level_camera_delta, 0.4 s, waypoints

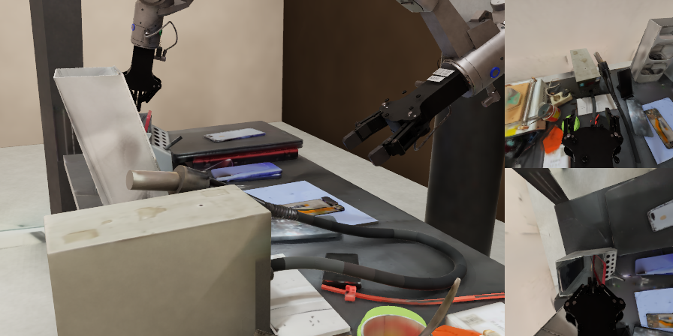R -248 214 1119, -22 96 15, 96 20 18, 2. L 139 170 627, -80 57 -18, -21 2 98, 70. Camera 384, 0 30 95, 100 0 0

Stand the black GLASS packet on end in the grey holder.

R504513496499500499498
